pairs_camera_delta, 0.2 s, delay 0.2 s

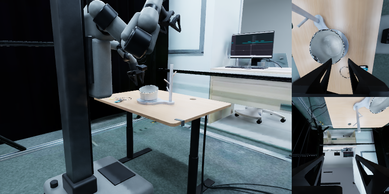R 130 -330 977, 59 50 64, -66 -16 73, 89. L -43 -92 1288, 30 94 17, -77 34 -54, 44. Camera 316, 0 -98 -21

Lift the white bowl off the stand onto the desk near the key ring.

L: position x=+5 y=+10 z=-9 rotation rx=-0.8 ry=+0.4 rz=-0.6 grip=+1
